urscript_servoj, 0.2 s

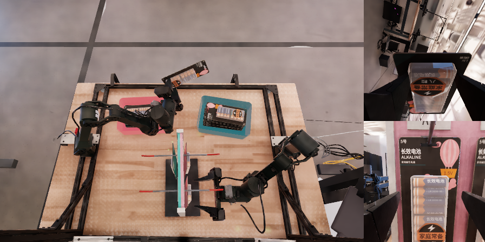R joints 41 112 42 86 38 -10, -214 -47 220, -2 97 22, 100 2 1, 79. L joints 10 118 62 71 -75 -94, 235 55 229, 99 -9 7, -4 33 94, 56. Camera -312 -7 1026, 42 2 -91, 1 -100 -1
servoj([0.7158, 1.9625, 0.7271, 1.5056, 0.6623, -0.1799]) # right
rq_move(2) # right
servoj([0.1723, 2.0617, 1.0800, 1.2389, -1.3099, -1.6326]) # left
rq_move(77) # left

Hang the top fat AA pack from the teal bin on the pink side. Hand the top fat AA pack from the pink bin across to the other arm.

servoj([0.7400, 1.9388, 0.6905, 1.5206, 0.6929, -0.1811]) # right
rq_move(0) # right
rq_move(207) # left
